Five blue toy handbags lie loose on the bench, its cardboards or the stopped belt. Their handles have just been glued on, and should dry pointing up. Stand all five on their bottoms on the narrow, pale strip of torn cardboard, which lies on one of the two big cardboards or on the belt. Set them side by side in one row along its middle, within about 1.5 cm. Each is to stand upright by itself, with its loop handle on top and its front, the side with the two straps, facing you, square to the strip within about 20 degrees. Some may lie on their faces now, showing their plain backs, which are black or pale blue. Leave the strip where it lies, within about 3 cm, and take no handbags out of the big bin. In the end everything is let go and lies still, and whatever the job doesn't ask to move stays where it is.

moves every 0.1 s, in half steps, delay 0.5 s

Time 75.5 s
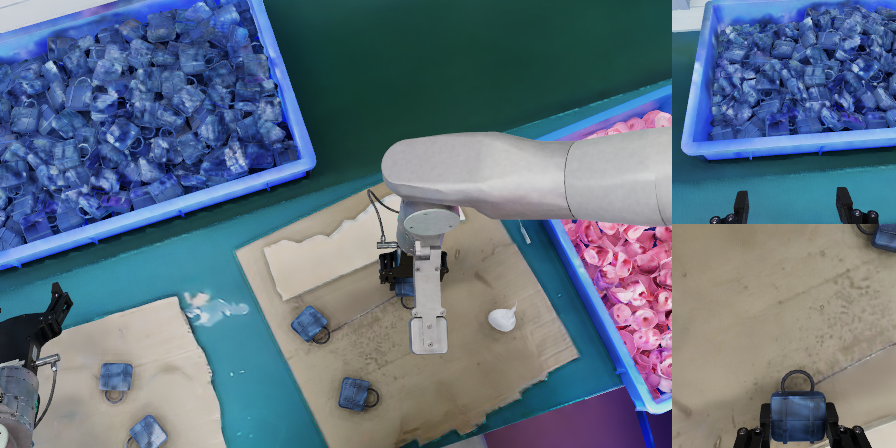C574 R526765303498598481400499507040e590655305 L405736294478562575596500528070e420703166

hold
hold
hold
R502502499
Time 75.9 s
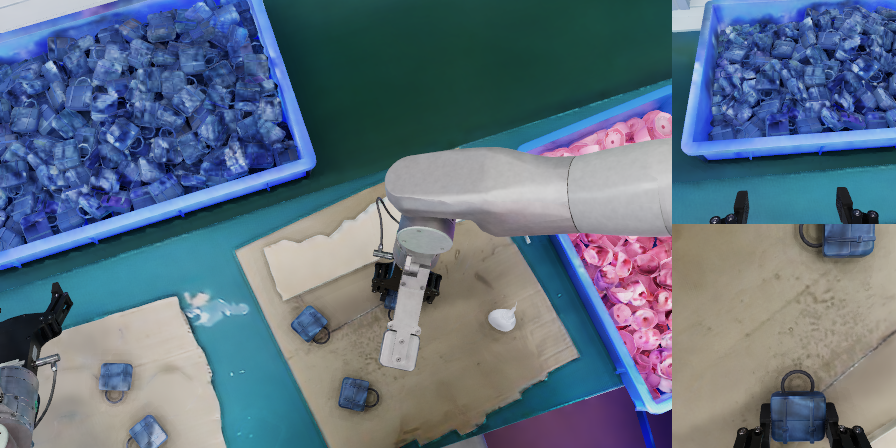C574 R525769300495598480402499520040e592657305 L405736294478562575596500528070e420703166

R505506497
R505508497
R503510497
R501510498
R500510500
R500512500
R500512500
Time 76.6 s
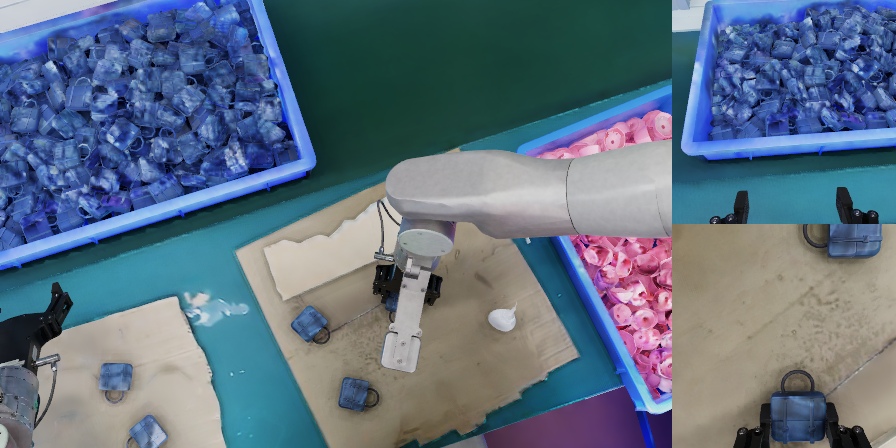C574 R525770300495598480402499520040e591658305 L405736294478562575596500528070e420703166

R500500500
hold
hold
R502496501
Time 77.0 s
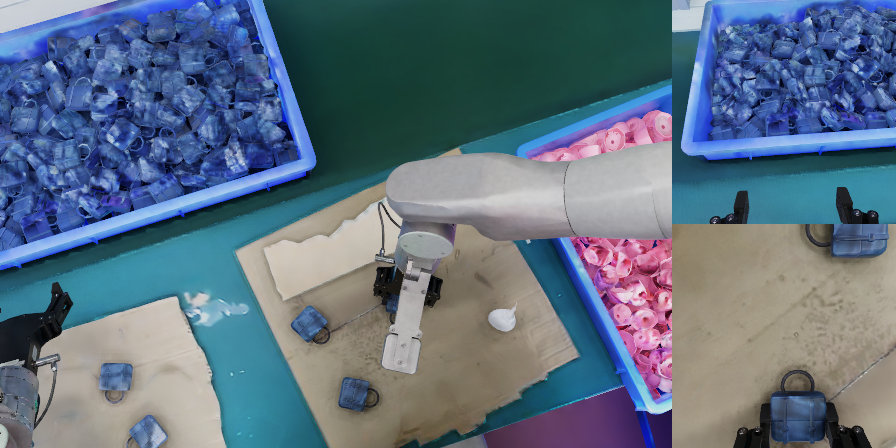C574 R525771300495598480402499520040e591659305 L405736294478562575596500528070e420703166

R502496499
R502496499
hold
hold
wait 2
